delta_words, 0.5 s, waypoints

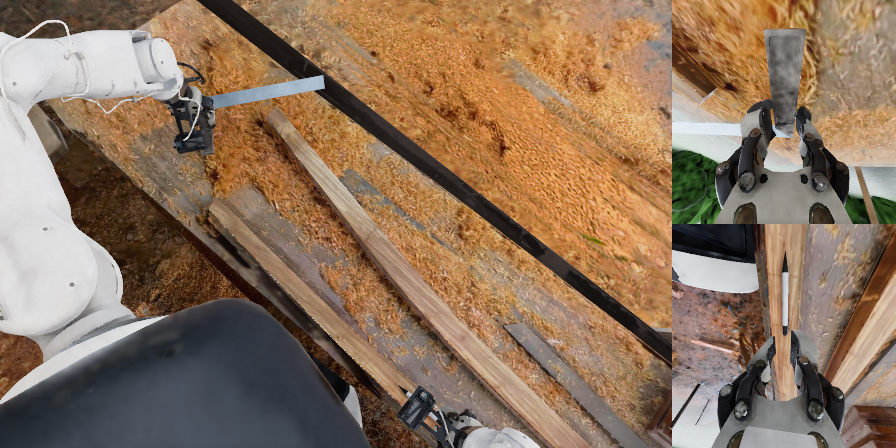R 209 983 -143, -18 98 12, 64 2 77, 20. L -311 1003 523, 18 98 4, -98 19 -11, 29. Camera 1071, 0 97 26, 100 0 0

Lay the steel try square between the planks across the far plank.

R right 0 open 1 L right 135 down 5 near 161 tipaway 1 ccw 17 tipright 4 close 29
